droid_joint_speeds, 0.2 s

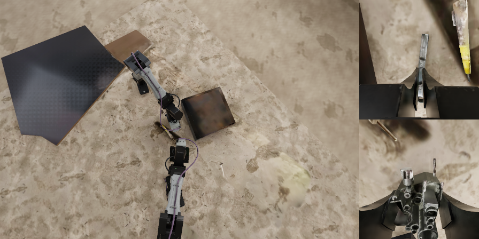R joints 63 69 25 -18 -2 -4, 100 -194 23, 19 44 -88, 93 -38 1, 66. L joints -67 106 58 -15 10 19, 136 38 17, 2 -49 -87, -100 -4 -1, 6. Camera 106 -180 1070, 7 20 -98, 95 -32 0

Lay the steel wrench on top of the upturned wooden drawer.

[-0.01, -0.06, 0.02, -0.04, -0.02, 0.00, 0.71, 0.01, -0.01, -0.01, -0.01, 0.03, -0.02, 1.00]
